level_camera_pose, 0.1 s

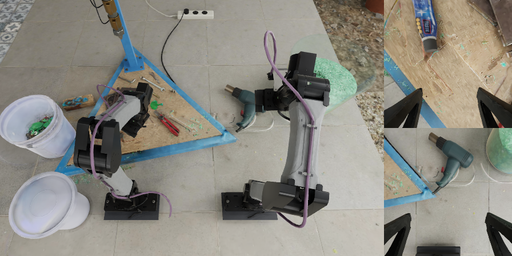R 263 605 412, 0 89 46, 100 -1 2, 90. L -254 823 436, -36 93 10, 43 7 90, 66. Camera 904, 0 89 46, 100 0 0
R566651353500589546600499502090 L437706359464593510543507590066

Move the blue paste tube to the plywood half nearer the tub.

L420705358453588511527502596066
